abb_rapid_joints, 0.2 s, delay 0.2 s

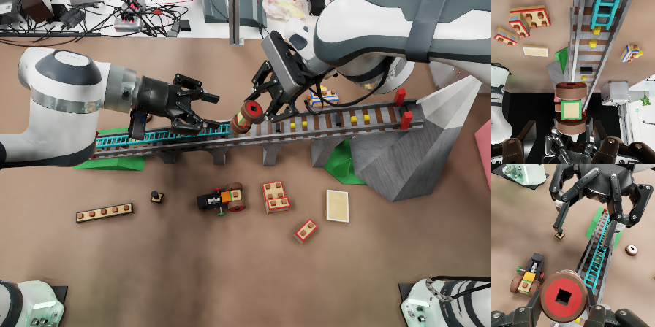R joints 41 4 -1 -120 51 134 -110, 413 -41 297, -12 63 -76, 90 39 18, 51. L joints -44 -3 4 -135 -97 139 -54, 399 47 307, 5 -90 -43, 100 5 2, 67. Camera -1 -5 847, 45 -3 -89, 0 -100 3
T_ROB_R: MoveAbsJ [41.2,3.9,-0.9,-120.0,50.5,133.6,-110.1], vmax, fine, tool0;
T_ROB_R: g_MoveTo 51.4;
T_ROB_L: MoveAbsJ [-44.2,-3.3,3.8,-135.0,-97.3,138.8,-53.8], vmax, fine, tool0;
T_ROB_L: g_MoveTo 66.9;

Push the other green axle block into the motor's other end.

T_ROB_R: MoveAbsJ [41.2,3.8,-0.8,-120.2,50.5,133.7,-110.0], vmax, fine, tool0;
T_ROB_R: g_MoveTo 11.1;
T_ROB_L: MoveAbsJ [-43.4,-2.4,3.2,-134.2,-96.8,138.4,-54.7], vmax, fine, tool0;
T_ROB_L: g_MoveTo 67.1;
